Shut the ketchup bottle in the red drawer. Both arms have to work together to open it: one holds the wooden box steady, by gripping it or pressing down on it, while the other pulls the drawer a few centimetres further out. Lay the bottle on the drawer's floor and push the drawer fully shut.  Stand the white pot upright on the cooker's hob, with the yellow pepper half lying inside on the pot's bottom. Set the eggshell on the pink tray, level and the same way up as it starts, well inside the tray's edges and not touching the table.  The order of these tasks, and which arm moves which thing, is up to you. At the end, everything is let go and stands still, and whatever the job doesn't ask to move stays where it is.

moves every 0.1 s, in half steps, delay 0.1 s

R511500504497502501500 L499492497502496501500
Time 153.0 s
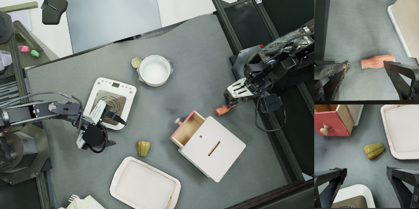C577 R468669265570568479548476584064 L568681291494592461592520534063

R523502508 L496484492503494503500
R534496512496504501500 L493476489503490503500
R542490514494504498500 L486470485502490505500
R544490515494504498500 L484470486502490505500
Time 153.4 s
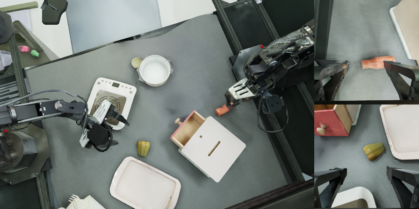C577 R470670265568569475551479583064 L569679291496593464591519538063

R542488519494502498500 L484468486502490507500
R538488519496502499500 L486470487502490507500
R538488519496502499487 L486472487502492507500
R540490520494504498487 L486474487502490507500
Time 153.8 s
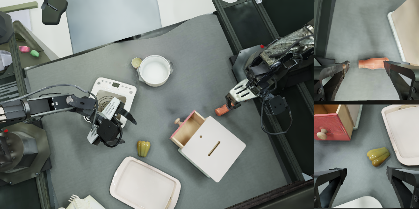C577 R476671266566569470555483582059 L568675289496594466588520544063

R542488521492504499492 L487476487502490505500
R539488522492504499500 L486476487502490505500
R540488520494504498500 L487476487502490505500
R542488521494504498500 L487476487502490505500
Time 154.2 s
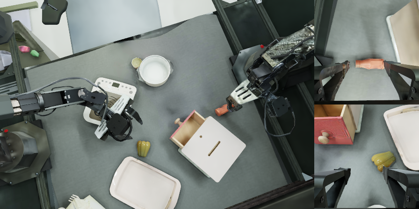C577 R482671268564568464558488580051 L567673288496595468584520550063

R542486521494504498500 L487476487502490505500
R538484519494504498500 L487478487502492505500
R537486521494504498500 L486474485504488506500
R540484520494504498500 L484468480504484506500
